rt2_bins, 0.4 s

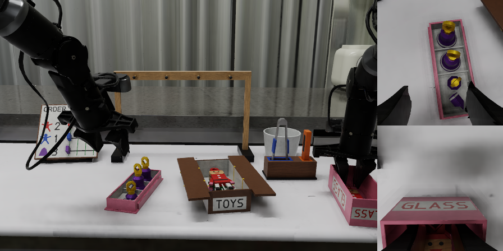R 428 -373 22, 16 -1 -99, -10 -99 0, 25. L 360 109 115, 50 -18 -85, -34 -94 0, 50. Camera -271 -71 323, 97 5 -25, 5 -100 0

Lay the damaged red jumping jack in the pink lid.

0 128 129 151 128 128 128 180 128 128 128 128 128 128 127
